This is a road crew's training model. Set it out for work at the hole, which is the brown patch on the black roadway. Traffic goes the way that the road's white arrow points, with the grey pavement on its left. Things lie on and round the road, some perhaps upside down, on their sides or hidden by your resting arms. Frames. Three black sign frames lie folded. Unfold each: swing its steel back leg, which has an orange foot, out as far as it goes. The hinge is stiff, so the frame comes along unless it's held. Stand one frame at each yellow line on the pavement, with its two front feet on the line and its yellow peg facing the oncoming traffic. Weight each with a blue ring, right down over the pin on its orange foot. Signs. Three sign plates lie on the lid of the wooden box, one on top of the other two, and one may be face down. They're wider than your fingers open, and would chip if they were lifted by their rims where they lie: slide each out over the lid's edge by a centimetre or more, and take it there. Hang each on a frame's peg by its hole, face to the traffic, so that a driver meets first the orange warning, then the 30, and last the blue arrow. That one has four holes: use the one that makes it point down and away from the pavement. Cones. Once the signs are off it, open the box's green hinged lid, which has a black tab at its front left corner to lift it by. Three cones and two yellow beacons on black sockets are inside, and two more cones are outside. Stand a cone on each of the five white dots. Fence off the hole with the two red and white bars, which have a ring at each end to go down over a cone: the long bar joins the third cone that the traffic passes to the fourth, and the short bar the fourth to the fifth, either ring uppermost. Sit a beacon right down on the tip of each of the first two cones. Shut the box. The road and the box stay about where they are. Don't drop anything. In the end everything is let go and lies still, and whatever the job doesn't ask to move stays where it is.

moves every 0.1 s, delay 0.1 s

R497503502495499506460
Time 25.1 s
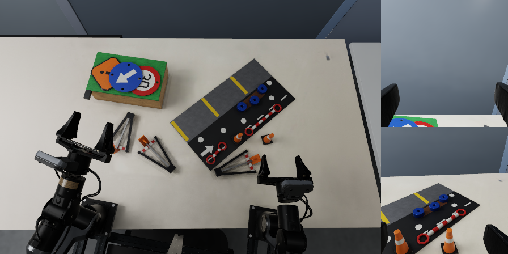C573 R574694288499517598600508499100 L440651302530476592590475465100

R493507503490498512460
R491509504486499517460
R490507504485499519463
R489506505485500519476
R489507505484501518492
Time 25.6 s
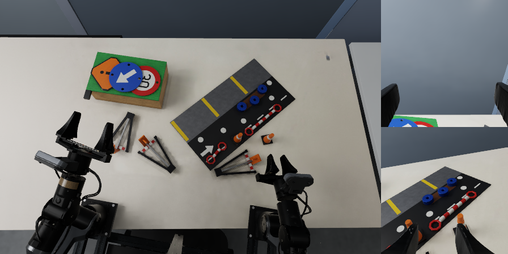C573 R571698289494532594597525498033 L440651302530476592590475465100

R490508504484502517500
R489508504483503516500
R489509504482504516500
R488509504482505515500
R489510504482507514500
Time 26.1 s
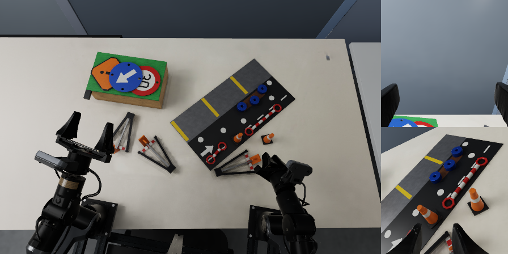C573 R566703291487552584588545486029 L440651302530476592590475465100

R490511504481508512500
R492512503481509510500
R492513503481509509500
R491513502481510508500
R491513502481510507500
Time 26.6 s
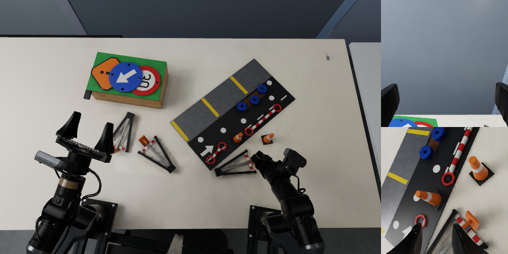C573 R562708291484569570577553465029 L440651302530476592590475465100

R491513502481511506500
R491514501481511504500
R490515500480512503500
R491516499480513501500
R492517498481514499500
